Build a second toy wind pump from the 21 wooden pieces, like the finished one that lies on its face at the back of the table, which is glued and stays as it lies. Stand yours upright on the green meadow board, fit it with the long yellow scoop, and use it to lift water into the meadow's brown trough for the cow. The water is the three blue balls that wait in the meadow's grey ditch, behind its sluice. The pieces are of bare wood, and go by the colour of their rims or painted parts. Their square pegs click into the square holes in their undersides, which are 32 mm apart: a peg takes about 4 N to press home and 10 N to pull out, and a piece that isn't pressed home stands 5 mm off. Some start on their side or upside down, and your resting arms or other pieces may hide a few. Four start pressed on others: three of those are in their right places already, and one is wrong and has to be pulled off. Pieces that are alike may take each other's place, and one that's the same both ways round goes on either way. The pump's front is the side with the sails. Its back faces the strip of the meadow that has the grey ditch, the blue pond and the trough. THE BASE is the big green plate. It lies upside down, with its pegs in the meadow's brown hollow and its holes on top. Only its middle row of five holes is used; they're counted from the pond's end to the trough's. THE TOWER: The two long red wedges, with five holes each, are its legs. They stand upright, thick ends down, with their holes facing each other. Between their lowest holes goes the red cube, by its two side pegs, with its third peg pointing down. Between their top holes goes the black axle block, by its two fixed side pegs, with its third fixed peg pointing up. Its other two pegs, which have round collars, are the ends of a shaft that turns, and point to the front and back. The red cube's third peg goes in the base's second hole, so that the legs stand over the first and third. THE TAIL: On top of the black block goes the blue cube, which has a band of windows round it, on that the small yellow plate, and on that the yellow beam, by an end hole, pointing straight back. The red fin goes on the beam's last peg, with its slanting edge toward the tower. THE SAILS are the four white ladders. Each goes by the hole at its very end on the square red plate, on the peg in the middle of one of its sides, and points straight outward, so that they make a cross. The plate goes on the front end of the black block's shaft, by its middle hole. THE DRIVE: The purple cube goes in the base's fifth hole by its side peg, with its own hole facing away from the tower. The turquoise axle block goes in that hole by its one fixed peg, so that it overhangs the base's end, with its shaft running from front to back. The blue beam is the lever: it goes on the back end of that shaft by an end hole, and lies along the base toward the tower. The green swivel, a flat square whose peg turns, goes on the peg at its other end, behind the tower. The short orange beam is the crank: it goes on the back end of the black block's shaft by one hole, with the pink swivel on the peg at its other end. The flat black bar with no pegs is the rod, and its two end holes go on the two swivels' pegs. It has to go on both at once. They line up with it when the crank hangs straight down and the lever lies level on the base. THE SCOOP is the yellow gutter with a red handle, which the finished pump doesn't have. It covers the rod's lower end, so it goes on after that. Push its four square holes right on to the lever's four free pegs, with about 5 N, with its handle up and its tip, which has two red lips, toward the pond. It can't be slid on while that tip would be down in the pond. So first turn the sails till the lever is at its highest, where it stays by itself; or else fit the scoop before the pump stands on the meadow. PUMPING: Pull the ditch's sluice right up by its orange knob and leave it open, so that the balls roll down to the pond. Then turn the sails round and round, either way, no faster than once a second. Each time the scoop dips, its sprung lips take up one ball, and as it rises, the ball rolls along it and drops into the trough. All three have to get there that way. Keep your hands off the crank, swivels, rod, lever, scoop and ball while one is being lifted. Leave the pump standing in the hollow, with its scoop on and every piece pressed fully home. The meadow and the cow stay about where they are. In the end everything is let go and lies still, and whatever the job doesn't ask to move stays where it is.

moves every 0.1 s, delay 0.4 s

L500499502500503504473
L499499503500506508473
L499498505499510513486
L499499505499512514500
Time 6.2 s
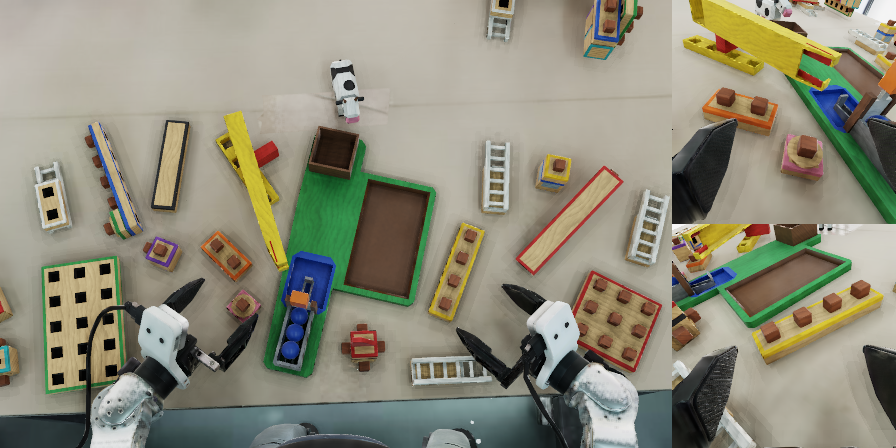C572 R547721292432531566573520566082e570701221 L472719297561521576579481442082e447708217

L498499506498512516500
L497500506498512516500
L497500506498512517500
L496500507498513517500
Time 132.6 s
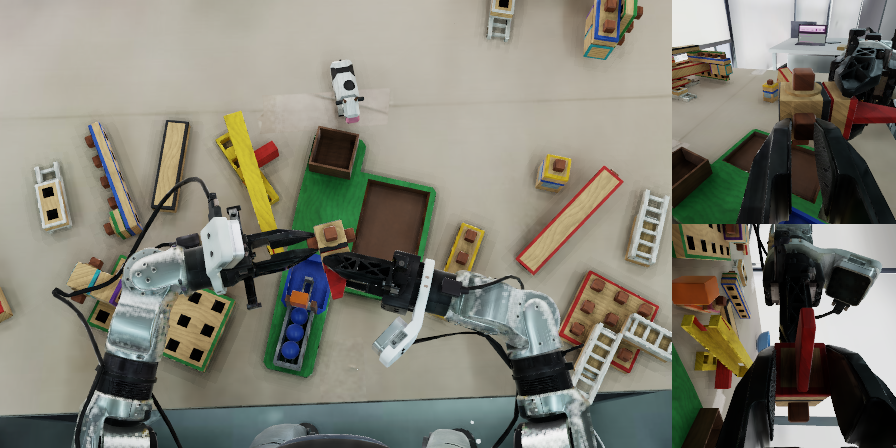C572 R502700300403501525499400502031e562702254 L498697307598497519519500402013e445702252

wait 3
R499500498 L498500503500498500490
R498500496500498499490 L496500506500497500490
R496500494 L495500508500495500490
R495500492500496499490 L493500510500494500490
R496500492501496500490 L493500510500494500490
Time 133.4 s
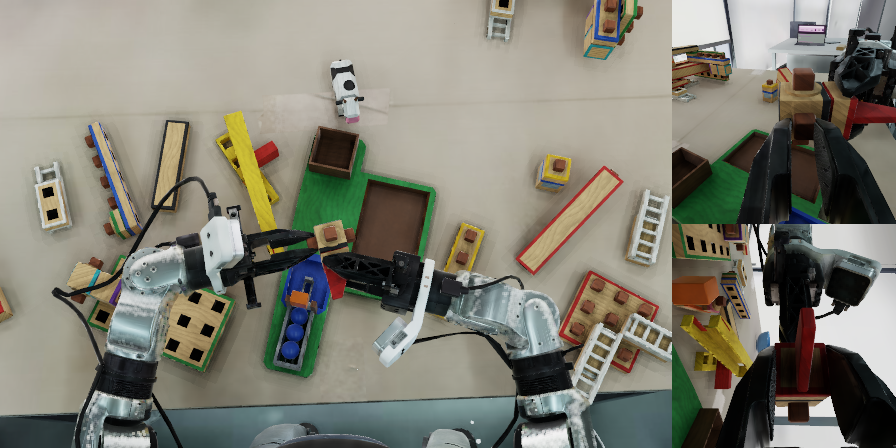C572 R502699300403501525499400502031e562702254 L498697307598497519519500402013e445702253

R495501490501495500490 L492501512500493501490
R494501488501494500490 L491500514500491501490
R494501488501494499490 L491501515500491501490
R495501488501494499490 L491500514500491501490
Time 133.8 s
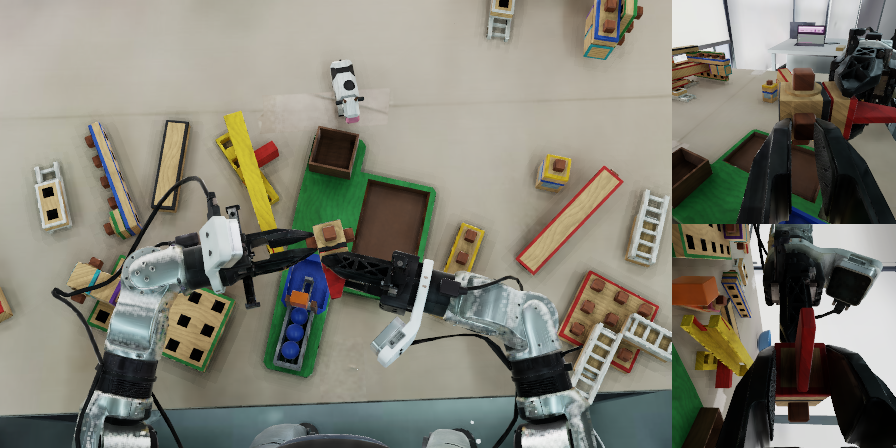C572 R502699300403502525498400502031e562702253 L497697307598497518518500402013e445702253

R495501488501494500490 L492500514500492501490
R495500488501494500490 L492500514500492500490
R495500488502494500490 L492500514500492500490
R495501488502494500490 L492499513500492500490
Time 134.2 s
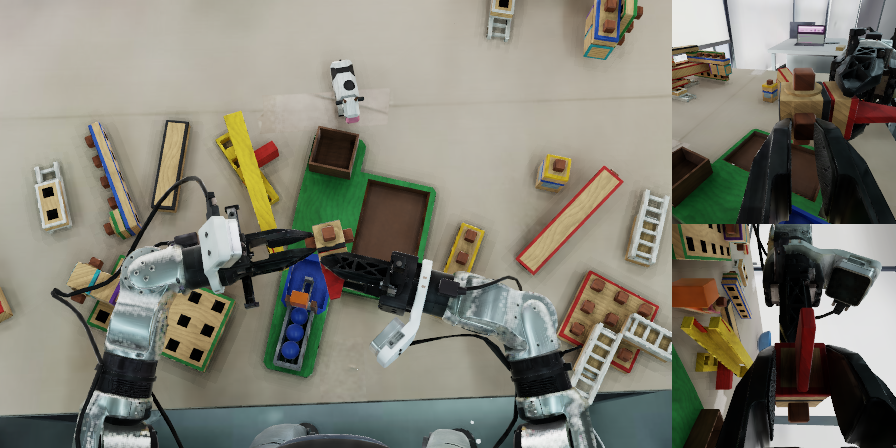C572 R501700300403502525499400503031e562702253 L497697307598497518519500402013e445702253

R495500488502494500490 L492499513500492501490
R496500488501494500490 L492499513500492501490
R496500488501494500490 L492499513500492501490
R495500488501494500490 L492499513500492501490
R495500488501494500490 L492499513500492501490
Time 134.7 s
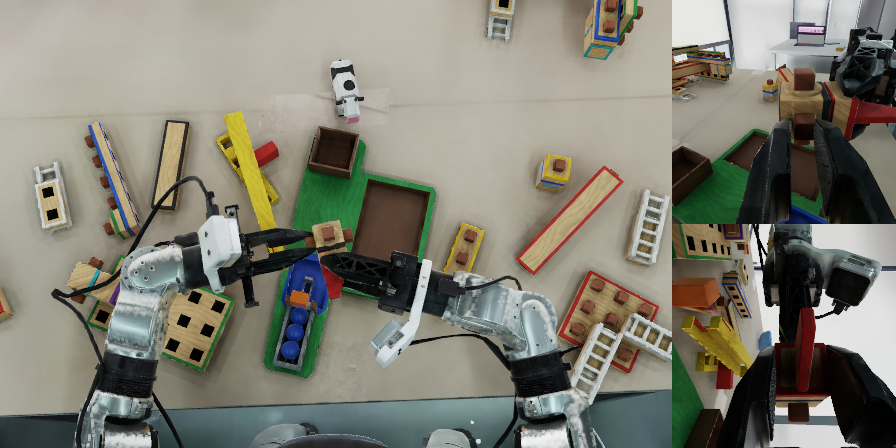C572 R501700300403502525499400503031e562702254 L497697308598497518518500402013e445702253

R494501485501493499490 L490499516500490501490
R493502483501492499490 L489498518500489501490
R492502482501492499490 L488498519501488501490
R493502482502492499490 L488498518501489501490
R494501483502492499490 L489498518501489501490
R494502483501492499490 L489498518501489501490
R496502491500496500490 L496498506501496500490
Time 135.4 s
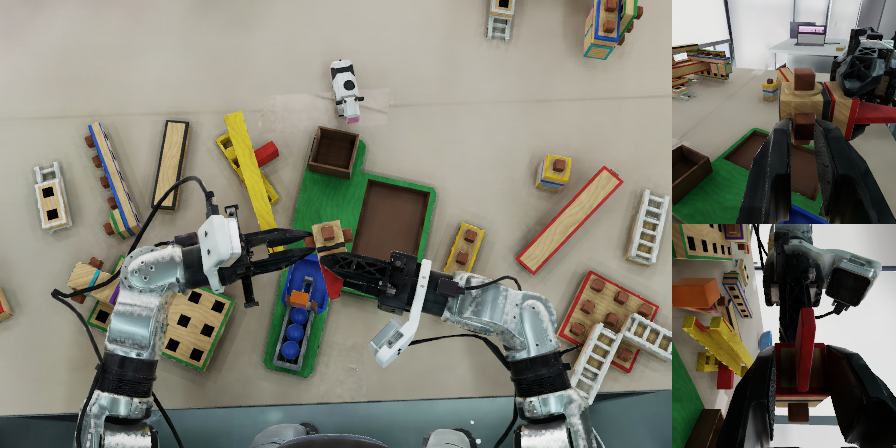C572 R501700300403502526498400503031e561702254 L497697308598497519519499402013e445702253

R499502498 L498498503
R499502498 L498498503
R499501498 L499499501
R500502499
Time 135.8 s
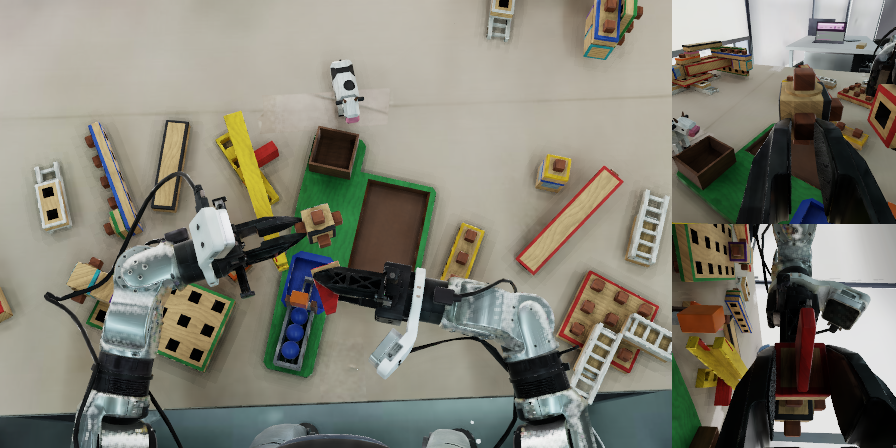C572 R500700296402502518498400501031e561702253 L494697312596499528528500404013e445702253

hold
hold
hold
hold
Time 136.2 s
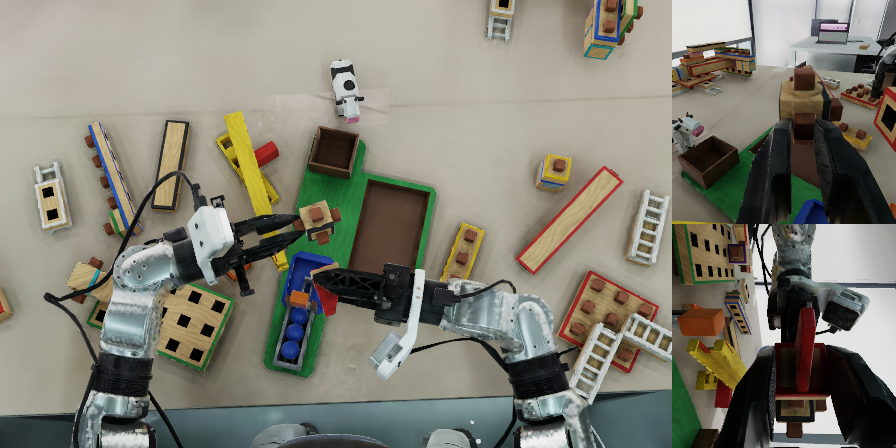C572 R500700296402502518498400501031e561703253 L494697313596498529529500404013e445702253

hold
R505499499498503502490 L500500501
R510499498496506505490 L500500502
R515496504493510509490 L500500503
R517493511492513511490 L499500503
R519492516491515512490 L500500503
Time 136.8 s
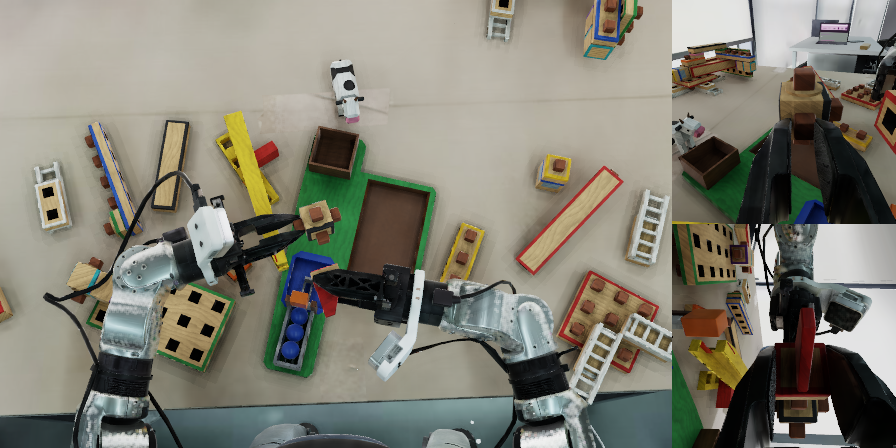C572 R500700296402503518498400501031e561703253 L494697313596498529530501404013e445702253

R520493517491516513490 L500500503
R520494518491516513490 L500500503
R521494518491516513490 L500500502
R521494519490515513490 L500500502
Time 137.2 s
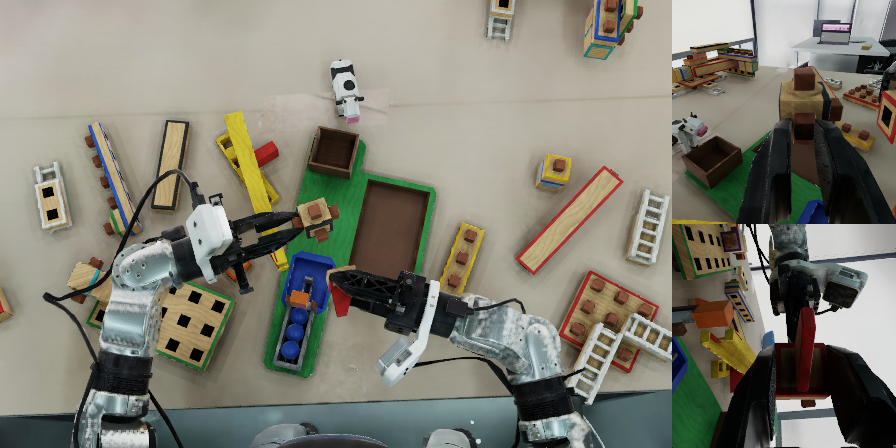C572 R504701296405497530507401511031e562705247 L493697313595498530530501405013e445702253

R521495518490515513490 L500499502
R521496518490515513490 L499499503
R521497517490516512490 L499500502
R521497517489516512490 L498500502
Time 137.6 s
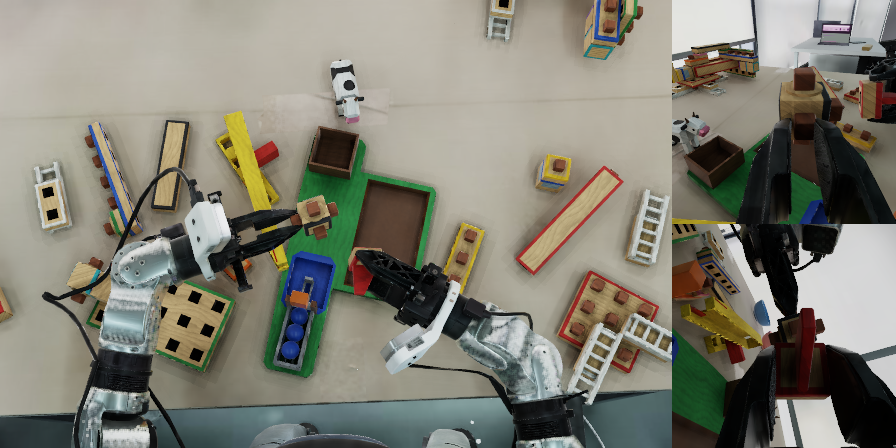C572 R509701301412489546522404519031e561707242 L493697314595498530530500405013e445702254

R520498515490514511490 L498499501
R514498510493510508490 L499499501
R511499508494508507490 L499499501
R509499507495507506490 L498499501500499500490
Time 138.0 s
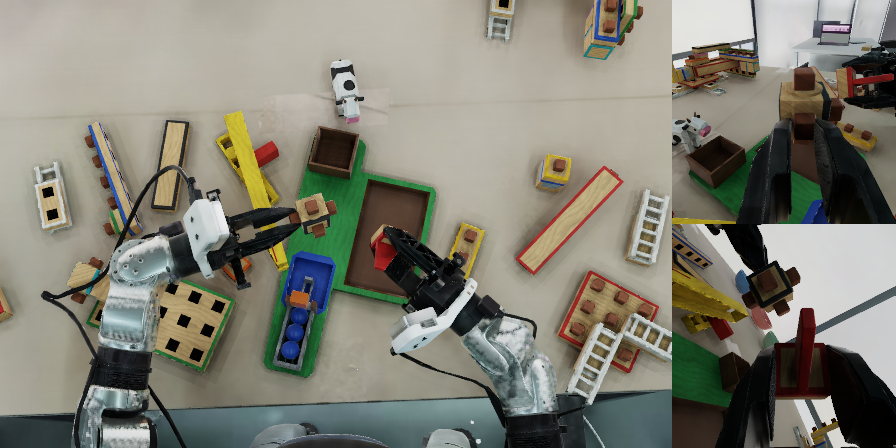C572 R516700308427484566543413526031e558709238 L493697315595498530530500405013e445701254

R509499507495507506490 L498499501
R508500505495506505490
R505500503497504504490
R505500503497504504490 L499501500
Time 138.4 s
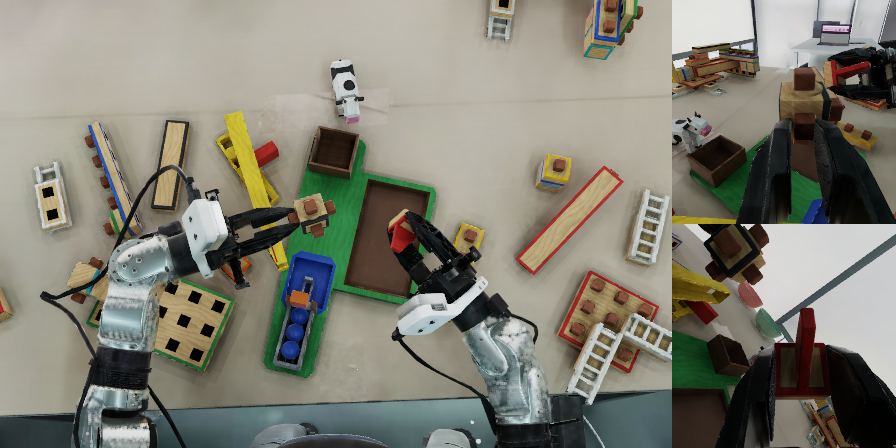C572 R520699311437483576553420527031e556710236 L492697315595498530530500405013e445701254

R505500503496504504490
R506499504496505505490 L499501500
R504499502497503503490
hold
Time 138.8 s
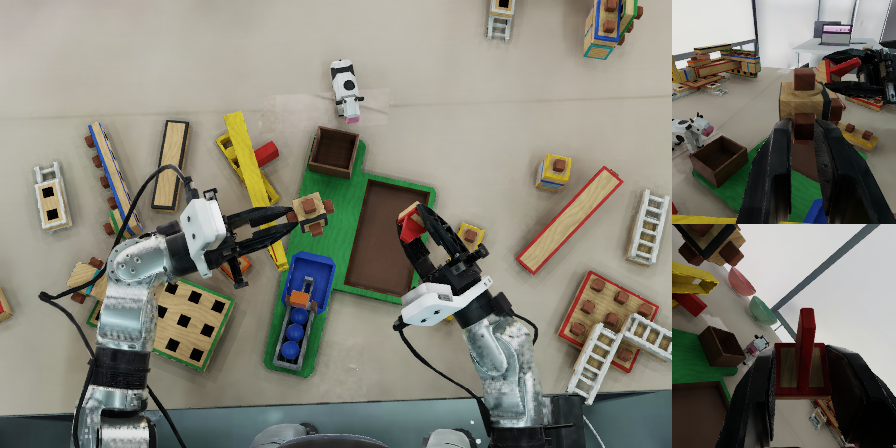C572 R523699314445484582561425527031e553711235 L492696315595498530530501405013e445701254

hold
R498500498
R498500498
R498499499
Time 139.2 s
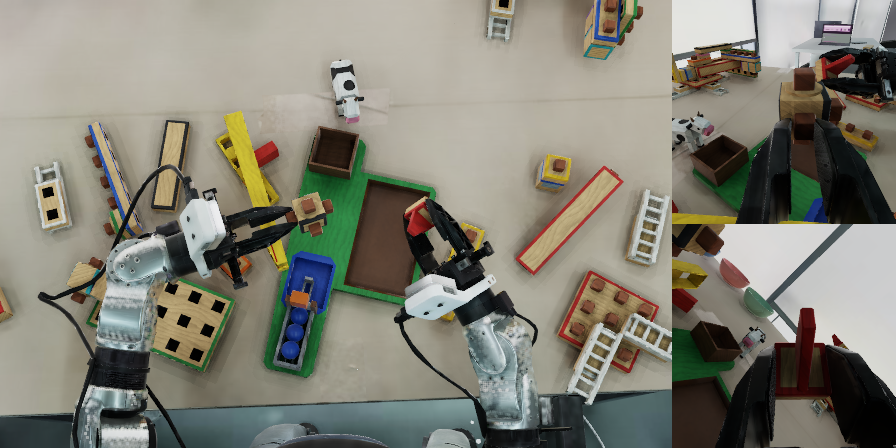C572 R524699315450485585565429526031e552711235 L492696315595498531531501405013e445701254

R498499499
R498500500
hold
hold
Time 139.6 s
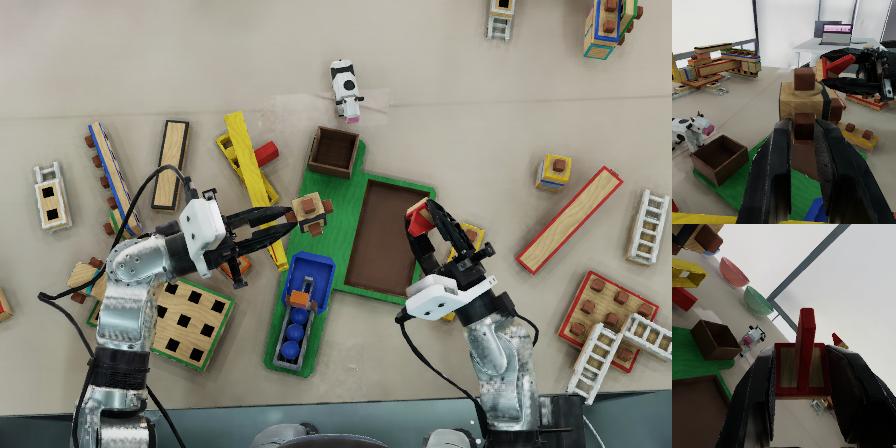C572 R525699315450486586566429526031e552711234 L492696315595498531531500405013e445701254

R501499501500501502490e499500500
R504494503501503505490e500500501
R509488506502505509490e501499503
R513481508503507514490e503499504
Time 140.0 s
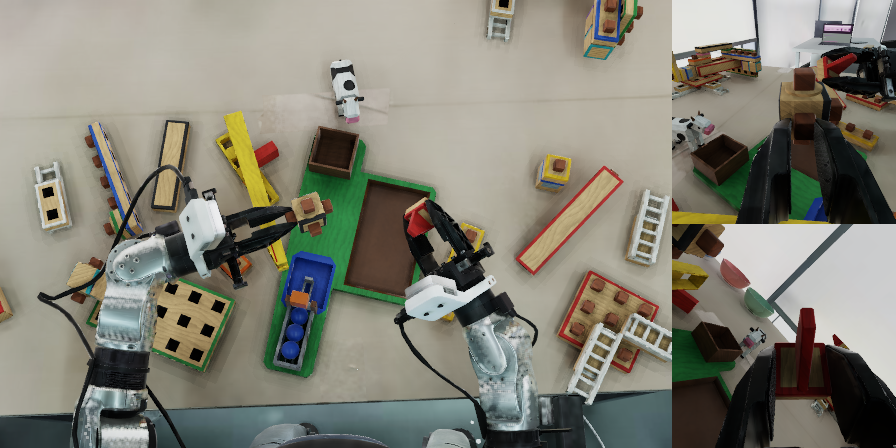C572 R524699315450486585566429527031e552711234 L492697315595498531531500405013e445701254

R519477510504509518490e504498506
R523477512503511522490e505498507
R527480513501513525490e505498508
R530485514498515527490e506497509
R531492514495515528490e506497509
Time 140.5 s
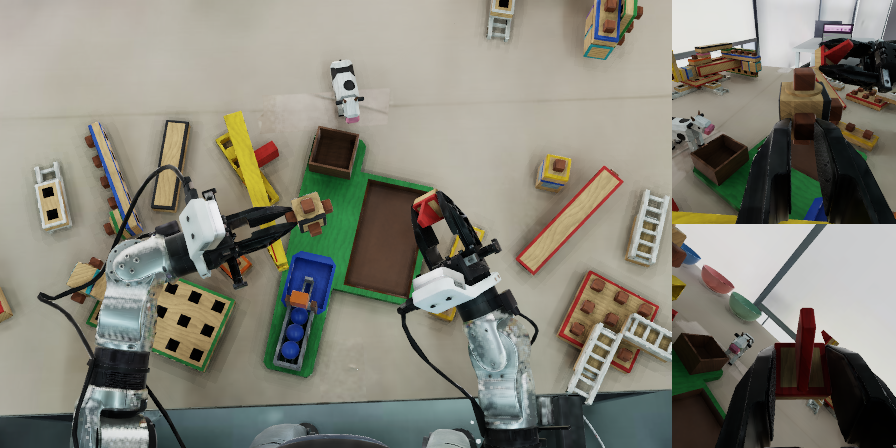C572 R527694317458478588576438521031e552711235 L492697315595498531531500405013e445701254

R530500514492515528490e507496510
R527508513489515527490e507496511
R522516511486515524490e507496511
R517524508483514521490e506495511
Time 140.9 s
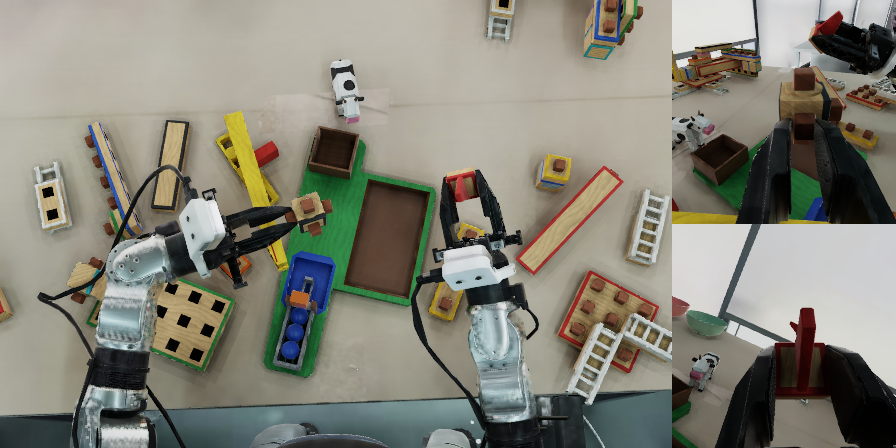C572 R536687322482469593593464506031e554710238 L492697315595498531531500405013e445701254

R511529504480513518490e506495510
R506532501479511514490e506495510
R501532497478509510490e506495510
R499532493478507506490e506494510
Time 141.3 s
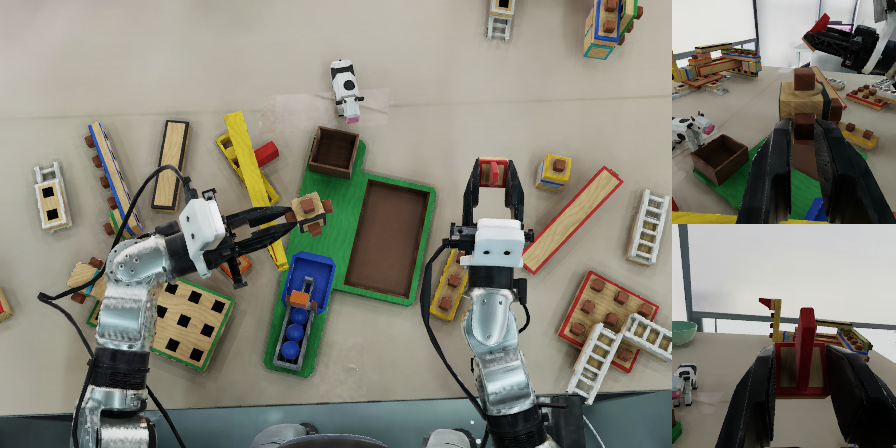C572 R544689327508481598599495491031e556709242 L492697315595498531531500405013e445701254

R496529490479505503490e506494509
R496525488480504500490e505495509
R496520488482503498490e504495508
R497515488485502496490e504496507
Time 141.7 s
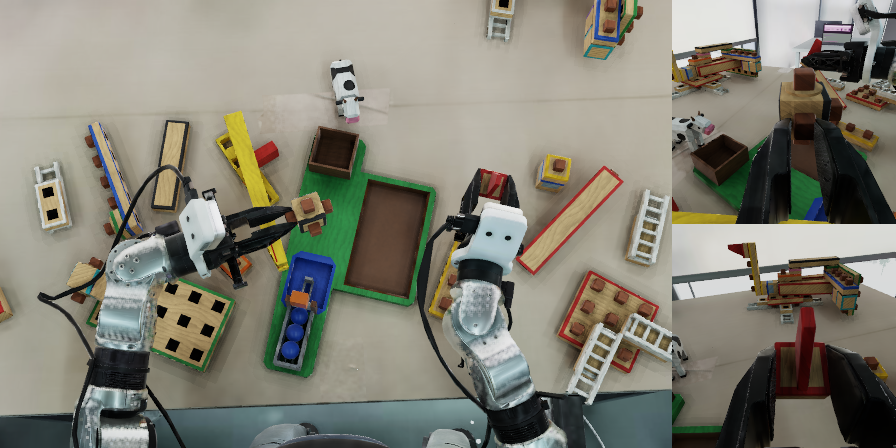C572 R545699328522509597597508477031e558707245 L492697315595498531531500405013e445701254

R498511490489501495490e504496505
R500507492492501496490e503497504
R502503496496501497490e502498503
R503499499e501499502
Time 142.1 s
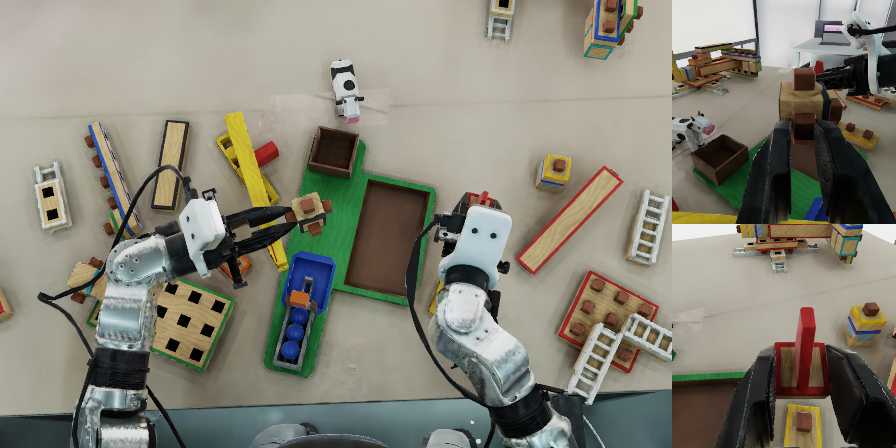C572 R543708324526532591596502472031e560706248 L492697315595498531531500405013e445701254

R504496501
R504496502
R504496502
R504496502
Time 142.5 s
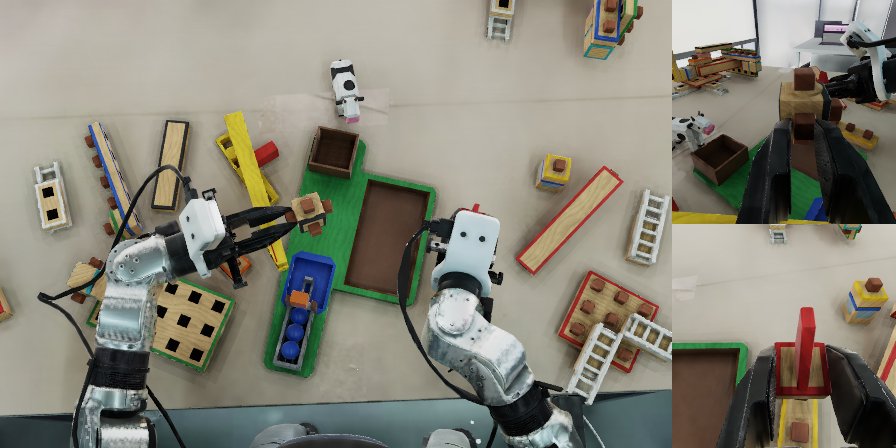C572 R542711321527541587596496473031e560705249 L492697315595498531531500405013e445701254

R504497502
R504497502
R504498501
R503499501
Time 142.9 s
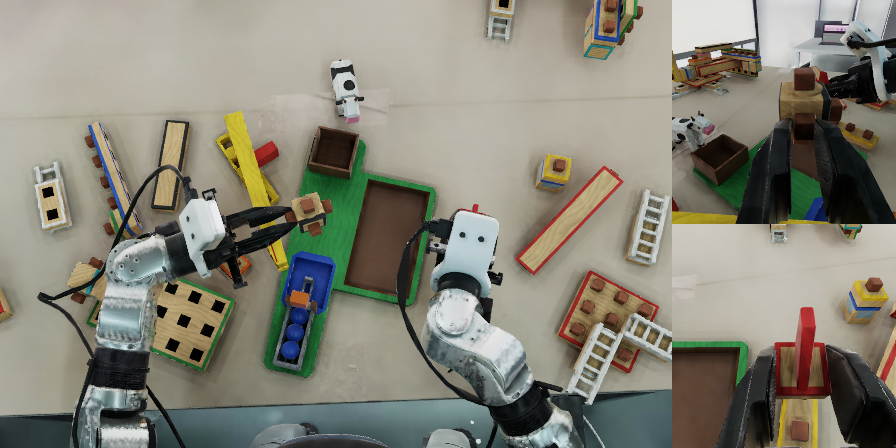C572 R541711321527541587596495473031e561705249 L492697315595498531531500405013e445701254

hold
hold
hold
hold
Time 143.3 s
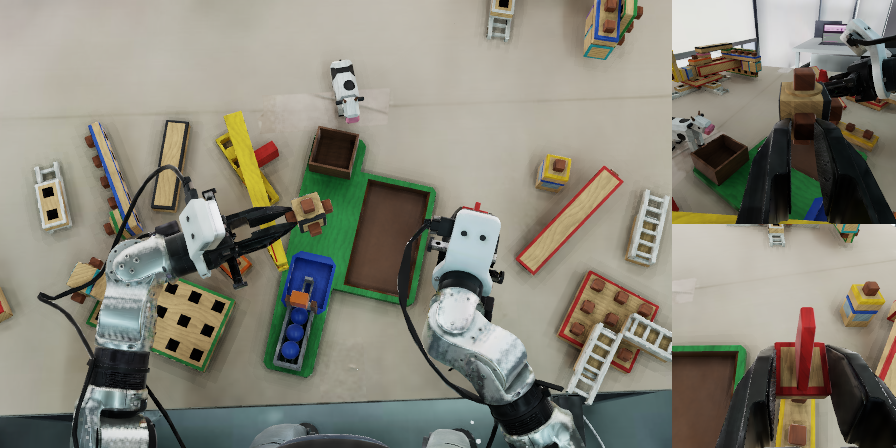C572 R542711322527540588596495472031e561705249 L492697315595498531531500405013e445701254

R502501500498502502490 L497500499500499500490
R503503500496505504490 L493499498
R504509499494507506490 L492498497500498500490
R504513498493507507490 L492496497
R503510498495505505490 L496496497
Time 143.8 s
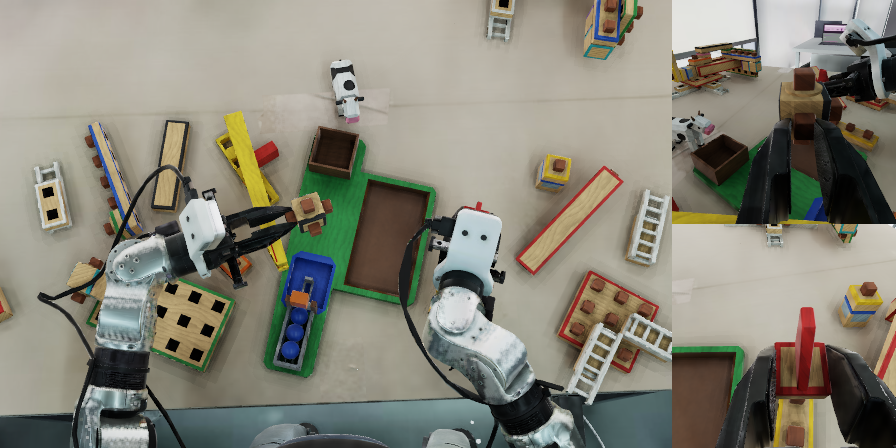C572 R543711322528540587596495471031e560705250 L491697315595498531531500405013e445701254

R500509499497502503490 L498496498500499499490
R498509499 L499497498
R498510500 L498497499
R497511499 L498497499
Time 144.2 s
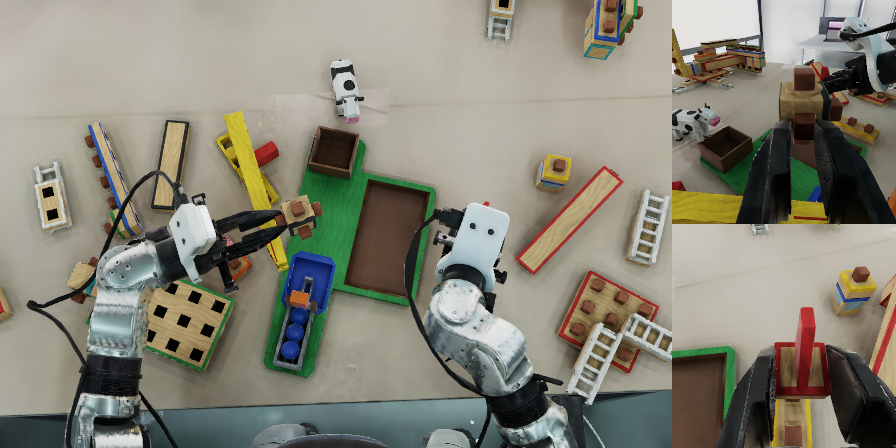C572 R544712322533545583593498464031e559705251 L489697314594499533533500406013e443701252

R497511499499500501490 L498497499
R497511499 L498497499500499499490
R498509499 L498498499
R498506498 L500498498
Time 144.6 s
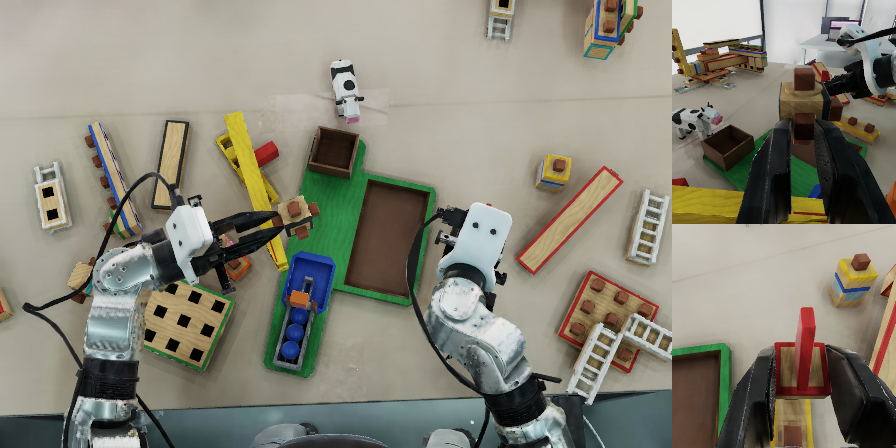C572 R545714322534548581592499462031e558706250 L488697314594500534534501406013e443701251

R497504498 L500497499
R497503499 L500497499
R497502499 L500497499
R497502499 L501498499
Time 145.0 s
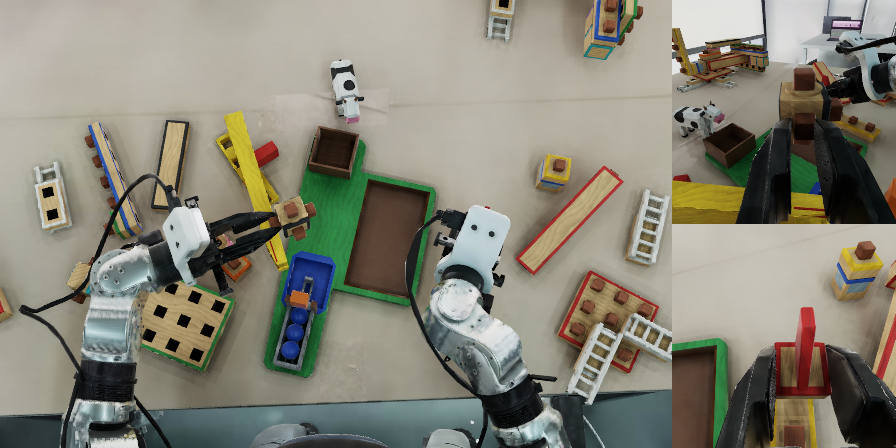C572 R545717323534548581592500461031e557706249 L487697314594500535535501406013e442701251

R497502499
R498501499
hold
hold
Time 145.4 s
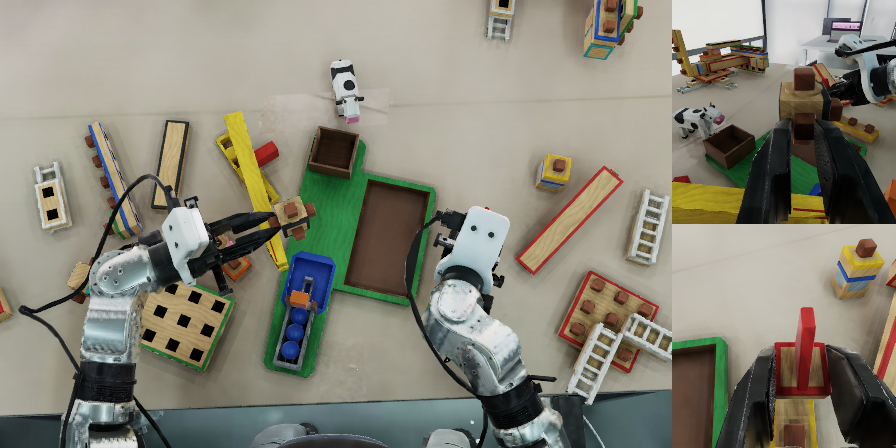C572 R545718322534548581592500461031e557706249 L487696313594499535535501406013e442701251

hold
R499503500
R498506499501500501490
R498506500
R500503500
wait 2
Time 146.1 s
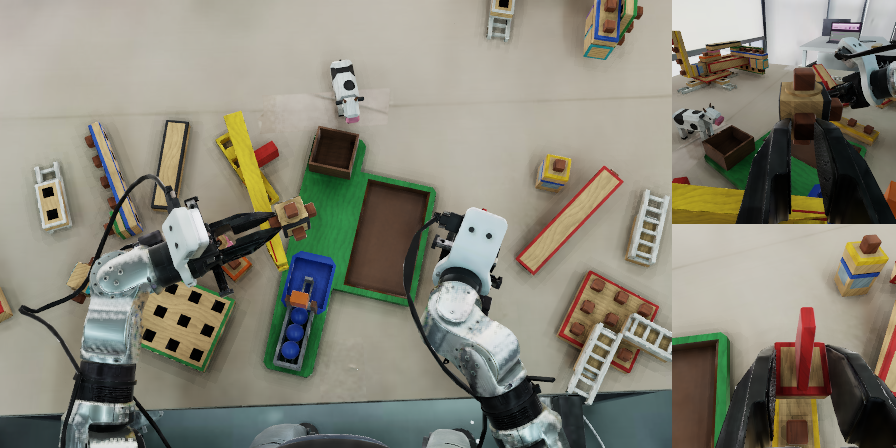C572 R544719322533549581592500462031e557707249 L487696313594499535535500406013e442701251

hold
R501501501
R501503501
R501504501
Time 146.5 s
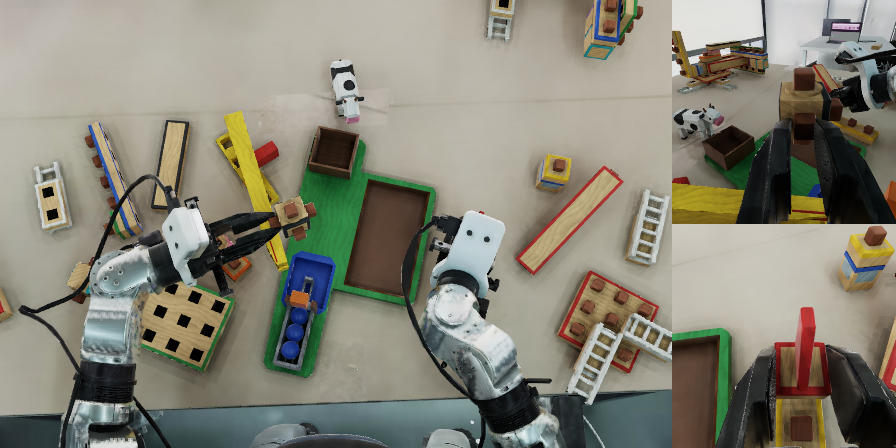C572 R544720322533549581592501462031e557707248 L487696313594499535535500406013e442701251

R501504500
R500504500
R500504500
R500503500
R500503500
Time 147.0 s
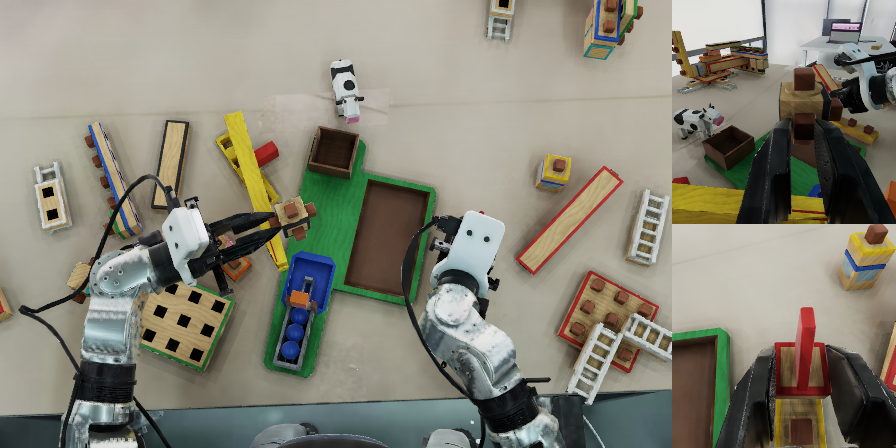C572 R544721322533548581592501462031e557707248 L487696313594499535535500406013e442701251

R500504500
R500506499499499500490
R500507498
R501510497497499499490
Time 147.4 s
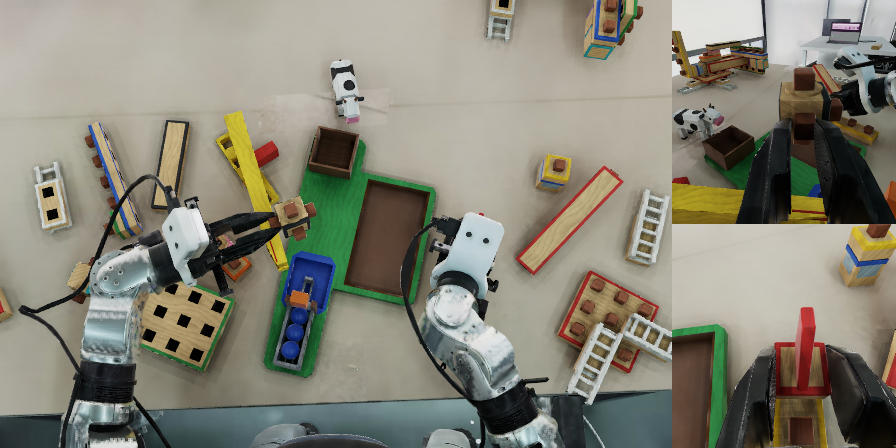C572 R544722322533548581592501462031e557707247 L487696313594499535535500406013e442701251

R501510497497500499490
R500511497497500499490
R501511496497500499490
R501510496497500499490
